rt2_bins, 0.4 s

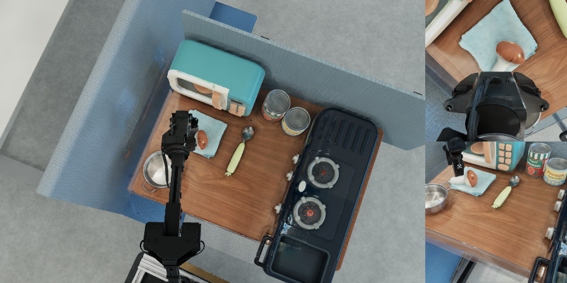R 368 166 67, 2 1 -100, -60 -80 -2, 56. Camera 197 12 1129, 17 8 -98, 41 -91 0

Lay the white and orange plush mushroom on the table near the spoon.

0 130 128 100 128 129 128 19
